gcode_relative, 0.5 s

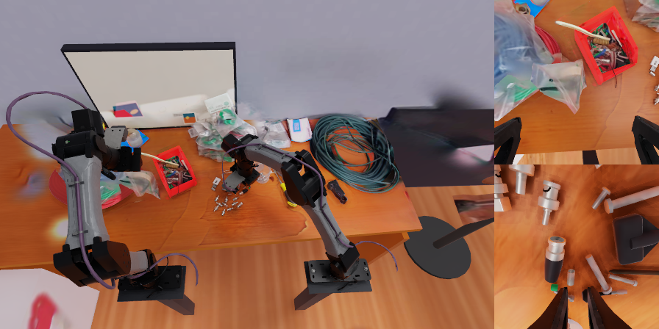R 349 -8 27, 0 0 -100, 71 70 0, 16. L 272 359 297, 44 0 -90, 0 -100 0, 90. Camera -199 16 977, 56 -3 -83, -4 -100 1

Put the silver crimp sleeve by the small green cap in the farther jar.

T1 G91 G1 X0.3 Y0.3 Z-3.6 A0.0 B0.0 C0.0 S16.3
